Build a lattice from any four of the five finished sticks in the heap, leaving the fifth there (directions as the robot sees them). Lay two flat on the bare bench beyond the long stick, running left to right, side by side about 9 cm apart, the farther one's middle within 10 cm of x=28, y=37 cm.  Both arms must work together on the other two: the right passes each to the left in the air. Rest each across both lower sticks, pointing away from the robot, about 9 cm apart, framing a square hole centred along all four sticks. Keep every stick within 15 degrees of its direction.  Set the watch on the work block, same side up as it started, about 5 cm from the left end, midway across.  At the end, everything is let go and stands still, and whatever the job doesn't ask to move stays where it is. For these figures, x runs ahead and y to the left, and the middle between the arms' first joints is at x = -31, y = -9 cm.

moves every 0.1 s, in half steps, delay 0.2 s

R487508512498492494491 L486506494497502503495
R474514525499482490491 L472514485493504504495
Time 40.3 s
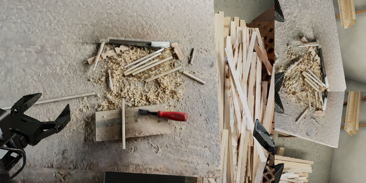C578 R598638264484558580598500519095e578628147 L434641278529559575594499465095e429628159

R461522537497474484487 L458520479490506507491
R454528541496470480490 L454524479490506507493
R449528545495466478489e579482526 L447526477488506508492
R452530546495466478492e580480536 L443530472486506509495
R453528546497464478490 L439528471486508510494
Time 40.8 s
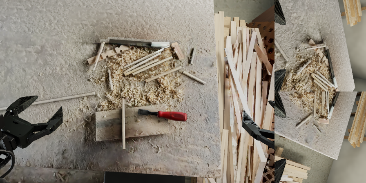C578 R589643272477562575592490537081e587627151 L427644275530565570592501460087e422625157

R452528546497464478492 L438530469486508509500
R452528546497466478489 L438530469486508509494
R452526548497466478492 L438530469484508509500
R452526548495466478489 L438530469484508509494
R455526550497466478492 L439530471486508510500
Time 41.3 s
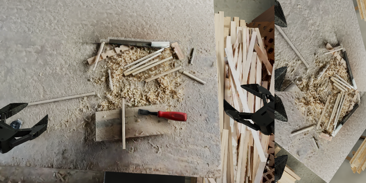C578 R577650283468569564574476563068e603622163 L413651268530575560588503453079e412618154

R453524552497466478489 L438530469486506510494
R455526550497468478493 L438530469484506509500
R455522552500468479490 L438530469484508509494e463462495
R453522552498466480492 L438528469486508510500
R455522552497466478489 L439530466486508509494
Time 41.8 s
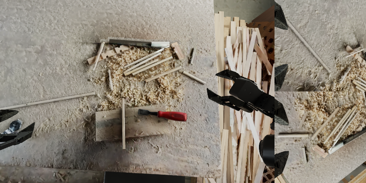C578 R564658294464578551547467582054e610617182 L398658261527583548584503446071e403610152

R456520553499468477492 L438530469484508509500
R451522553498468480489 L436528470485508511494
R450522553498466480492 L438526469486508510500
R452520555498468480489 L437528467486508509494
R451520553498468480492 L438528469484506509500
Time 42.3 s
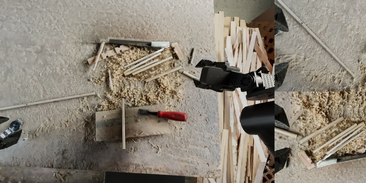C578 R552665305466586538513464592040e607612202 L384665254523590536579503439064e396602153

R450522553498468480490 L438528469485506511500
R453520550498470482493 L445526471486508509500
R466508533498480488495 L466520479491506505500
R473506527499484490494 L474514485493504504500
R475512527499482490495 L477514486493504504500
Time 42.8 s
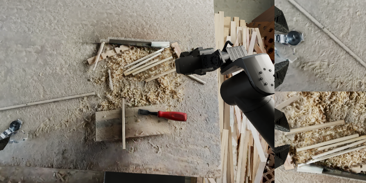C578 R541672316471592527482467593028e595606220 L370671247518595524575502434059e391597155

R474512525499484490500 L475512487493502504500
R480506523500488492500 L481510487494502502500
R486502515500492494500 L489506491
R490502514501494496500 L489506491496502501500
R489504512501492496500 L489506491
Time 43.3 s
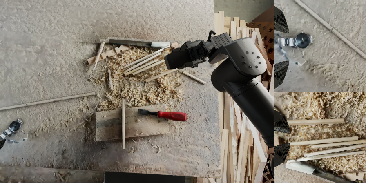C578 R536675322476594523468470590023e587602229 L365673245516597519573501432059e389595156

R488504510501494496500 L487508491497502503500
R490504509501494496500 L489506493
R490504509499494496500 L490506495497502503500
R492504509499494496500 L487506493
R488502510501494497500 L487506493
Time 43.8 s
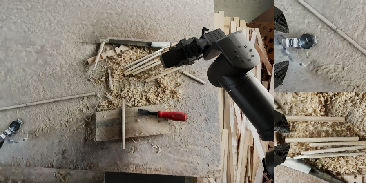C578 R534676324478595521462472588023e583600232 L363674243516597517572501431059e389594157

R494502506 L492504494498500501500
Re499488509 L495502497
Re502490506
R505498503
hold
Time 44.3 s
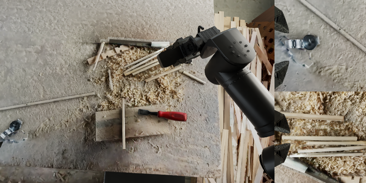C578 R532677325478595520459472587023e580598234 L361675243515598516572501431059e388594157

hold
hold
hold
R497518505497502499500 L502518508500496500489
R495536510 L504534513500492500489
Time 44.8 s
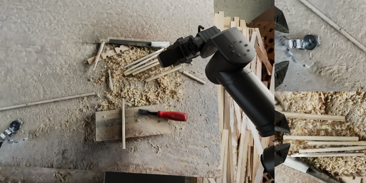C578 R532677325479595521459472587023e580597234 L361675242515598516572500431059e388594158

R490540507 L506544519501492497491
R491532505 L507546521501492497500
R492524502 L505536515
R492518502 L505524511
R494510502500500500478 L502510508502500499460
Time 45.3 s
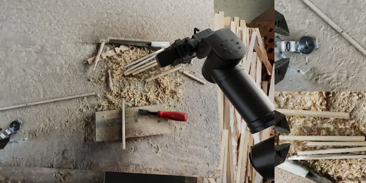C578 R532684327480596520460473588023e573596236 L362684245514598517576500435048e389597161

R496502499500500500478 L504504505502500499460
R496500499500500500485 L501500504502498499462
R497502499500500500492 L501500502502498499478
R499502498500500500492 L501500502502500499478
R499502498500500500492 L503500501500500500478
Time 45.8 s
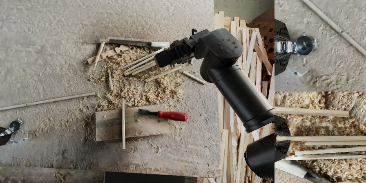C578 R531685327479596520460473588009e570595237 L362687246514597517576500435023e389598162

R500496500 L500494500
R500490500 L500488500
R500470500 L501468502
R500454500 L499452503
R501446502 L497442505
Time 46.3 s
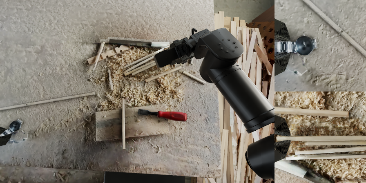C578 R530684327480596520460473588009e572595237 L363685246515597517576500436023e389598162

R501446502e537482503 L497442503
R501466504e525484505 L497464503
R506484506 L496486501
R504498501
L498496501
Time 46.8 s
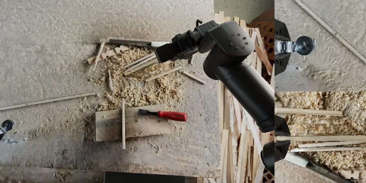C578 R530674327479596520460473588009e578594237 L363675246515597517576500435023e388595160

L499496503
L498496501
hold
hold
hold
hold
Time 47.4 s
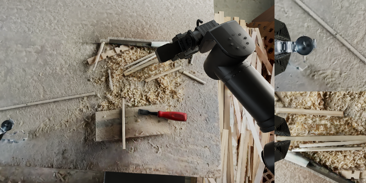C578 R530673327479596520460473588009e579594237 L362675246515597517576500435023e388595160

R508500493 L530498503500506500490
R516498485 L560498504500512500490
R515498487 L553500502499510498490
R515498489 L554502498499510498490
R519496486 L565500499500512500490
R524496482 L578502501500514500490
R517498486498502501492 L552502500500510500490
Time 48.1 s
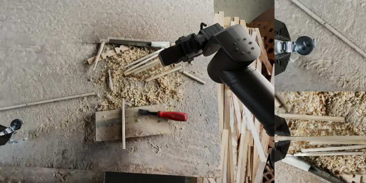C578 R534673324480596520460473587009e584595235 L374673247516597516571501429023e389595158

R515498487 L552502500499510498490
R515496487 L563502499500512500490
R520496483 L578500501500514500490
R515498487 L554500500499510498490
R513498488 L553500502499510498490
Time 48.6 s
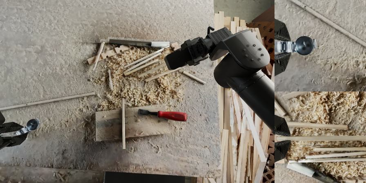C578 R538673320480596520460474588009e590596232 L389673248517597515563501422023e389595158

R513496488 L564498503500512500490
R519496486498500501492 L579496505500516500490
R514496490 L554498504500512500490
R512496490 L552498505502510499490
R511496488 L563498506502512499490
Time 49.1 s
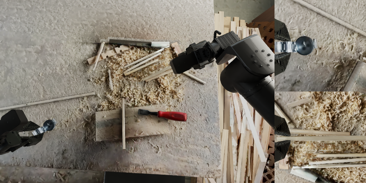C578 R542672317480596519460474588009e595597229 L405673248519597512555500416023e388595160

R515498487 L579496505500516500490
R510498491 L552498505500510500490
R510496491 L554496506502512499490
R511496488 L564498505500512500490
R515496487498502501492 L579496505500516500490
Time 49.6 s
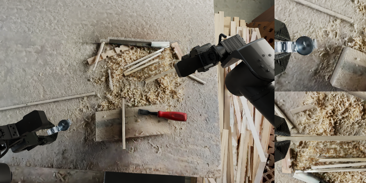C578 R545672314480596519460475588009e599597227 L419672249520597511546500411023e387595165

R510498493 L554496506502512499490
R507496496 L554496504501512497490
R508496491 L564498505500512500490
R511496488 L579496505500514500490
R508498493 L554494506502512499490
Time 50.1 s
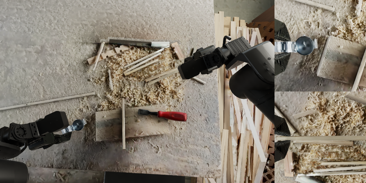C578 R548671312480596518460475588009e601597225 L433672250521597509537500407023e386596174

R508498493 L553500509502510499490
R510496491 L563506508500508500490
R512496490 L566504505501510497490
R512496490 L563510508501506497490
R512496490 L563522506
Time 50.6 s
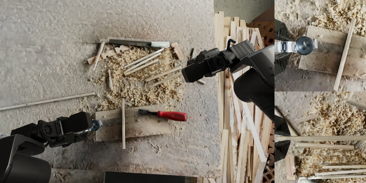C578 R550671309480596518460475588009e604597222 L448672250521598506529500404023e388599186

R512498490498502501492 L552526505
R512498490 L533522505
R508496493 L514518504
R508496493 L507514502
R505496496 L501508504500500500522
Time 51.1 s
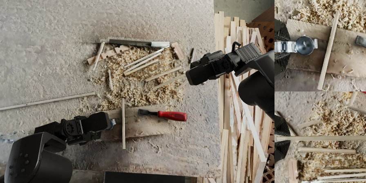C578 R553671307481597518461476589009e607597220 L459677251522597506527500404023e394606193

R503498497 L503504501500500500522e508512491
R501498497 L503500501500500500520e508512491
L505504494500500500509
L500488500
L501474497
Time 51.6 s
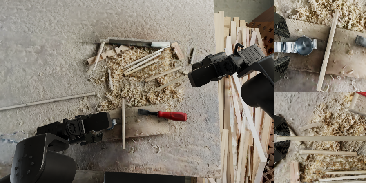C578 R554671306481597517461476589009e609597219 L459678252522597507527500404043e395607193

L502450512
L505436524
L503454524
L504466534
L505470536
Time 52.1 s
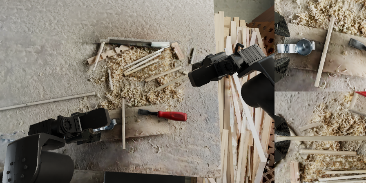C578 R554670306480597517461476589009e609597219 L460669253522597506527500404044e394605198

L505468544e513500536
L504476534e515502527
L506484525500500500480
L505486522500500500480
L506488519500500500484
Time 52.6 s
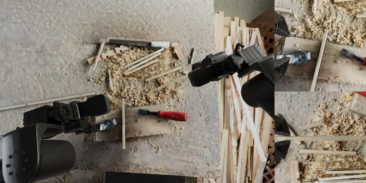C578 R554670306480596517461476589009e609597219 L461662261522597507527501404042e396603206

L504490513499500498494
L504492511
L504492511
L504492511
L503494510
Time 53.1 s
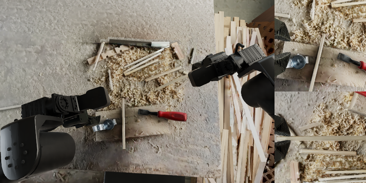C578 R554670306480596517461476589009e609597219 L461659265522597507527500404025e397602209

L504496507
L503498503
hold
hold
hold
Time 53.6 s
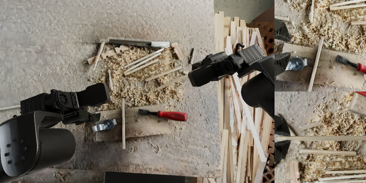C578 R554670306480596517461476589009e609597219 L461658267522597507527501404025e397601211

L504502505e506502506
L505508522501496502500e512508513
L505516542503492501500e525514520
L508524558503490501500e535522525
L510530572503488503500e546524534
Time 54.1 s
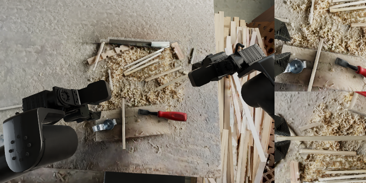C578 R554670306480596517461476589009e609597219 L462659270522597507529501404025e399602213

L515536581501488504500e557526541
L516538587502488506500e567524546
L519538588500488508500e574520548
L524538583499490511500e581514550
L526536578499490511500e583508552
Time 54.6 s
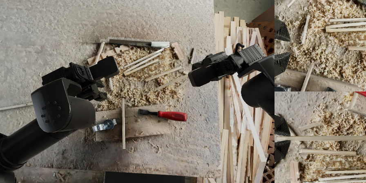C578 R554670306480596517461476589009e609597219 L465667289517598511539504408025e412608221

L528532571500492513500e584502547
L526526563500494515500e585496545
L527520554498496515500e581492540
L522514545499498517500e578488535
L521506535500500515500e567486527
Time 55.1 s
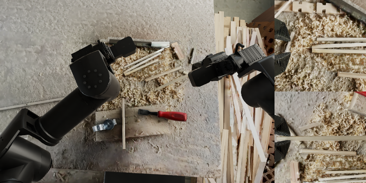C578 R554670306480596517461476589009e609597219 L471675307506599511544508411025e432609233

L517504526500500513500e555486521
L511500522501500510500e541488517
L506498513500500506500e526492509
L502498506e511496503
hold
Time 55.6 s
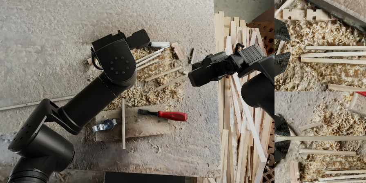C578 R554670306480596517461476589009e609597219 L475677314495599511544512411025e446607239

hold
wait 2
L501518504
L502538506
L502548499
L499544498
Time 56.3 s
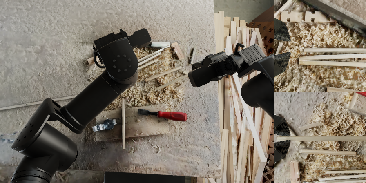C578 R554670306480596517461476589009e609597219 L475679315494599512543513411025e449607239

L504528501
L509518501
L516508504
L516502505
L519500509
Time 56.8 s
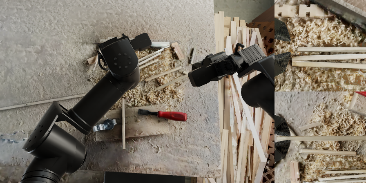C578 R554670306480596517461476589009e609597219 L476686316494599511544512411025e453608238

L519500509e512484513
L524498509e517480514
L520494517
L520500511
L514502506
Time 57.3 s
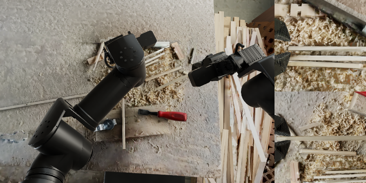C578 R554670306480596517461476589009e609597219 L482686318494599511544512411025e458604240

L506502505500500500476
L503500501500502500476
L498500501500500500483
L496502499500500500492
L497502499500500500492
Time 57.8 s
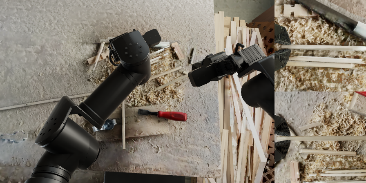C578 R554670306480596517461476589009e609597219 L484686320495599511543512411009e462602241

L497502499500500500492
L497496499
L497490497
L495472497
L493456498e464486513
